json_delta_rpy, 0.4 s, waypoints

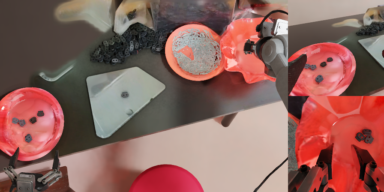R 700 -409 93, 41 -1 -91, -21 -97 -9, 29. L 419 218 146, 95 -12 -28, -12 -99 1, 100. Camera 147 -53 1376, 31 -2 -95, -5 -100 0

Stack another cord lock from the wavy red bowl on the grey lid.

{"right": {"position": {"x": 12.5, "y": -59.5, "z": -47.7}, "rotation": {"roll": 0.4, "pitch": -0.2, "yaw": -3.3}}}
